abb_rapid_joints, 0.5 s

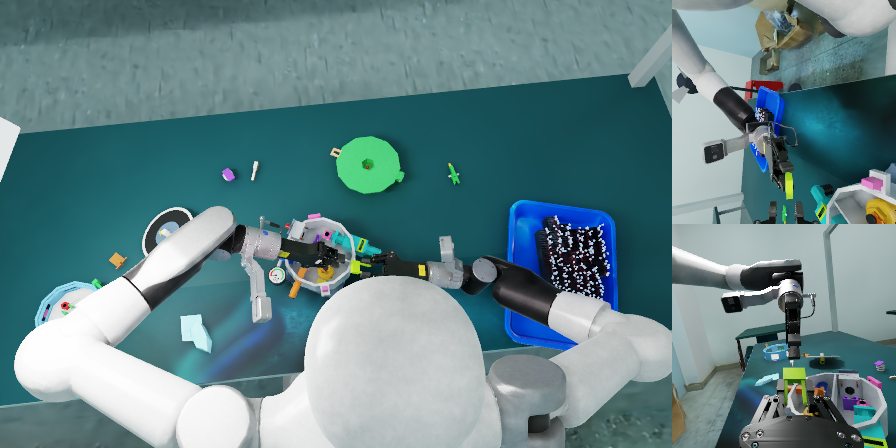R joints 36 58 -83 -95 70 -38 45, 309 -32 188, 12 97 19, 98 -10 -16, 24. L joints -82 60 99 -104 17 -48 -12, 323 37 225, -15 -87 -47, -6 48 -88, 21. Camera 8 51 1260, 36 -2 -93, -9 -100 -1
T_ROB_R: MoveAbsJ [36.4,57.5,-82.5,-95.0,70.5,-37.5,45.3], vmax, fine, tool0;
T_ROB_R: g_MoveTo 23.9;
T_ROB_L: MoveAbsJ [-81.5,60.5,99.1,-104.1,17.4,-48.4,-12.5], vmax, fine, tool0;
T_ROB_L: g_MoveTo 21.2;

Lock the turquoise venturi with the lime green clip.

T_ROB_R: MoveAbsJ [36.3,53.8,-82.1,-92.2,70.6,-39.7,46.4], vmax, fine, tool0;
T_ROB_R: g_MoveTo 0.0;
T_ROB_L: g_MoveTo 20.6;
